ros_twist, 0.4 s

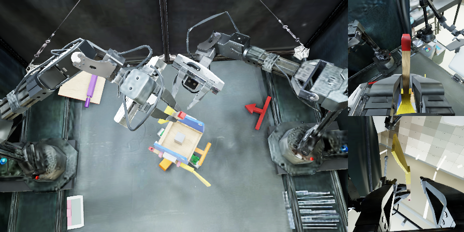R 85 -34 375, -84 54 6, -54 -81 -23, 41. L 17 -12 468, -43 -75 -50, -79 58 -19, 11. Camera -160 -4 981, 32 -1 -95, -7 -100 -1

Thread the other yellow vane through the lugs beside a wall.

right_twist: {linear: {x: -0.067, y: 0.037, z: 0.016}, angular: {x: 0.04, y: -0.03, z: 0.00}}
right_gripper: {position: 0.042}
left_twist: {linear: {x: 0.000, y: 0.000, z: 0.000}, angular: {x: 0.00, y: 0.00, z: 0.00}}
left_gripper: {position: 0.000}
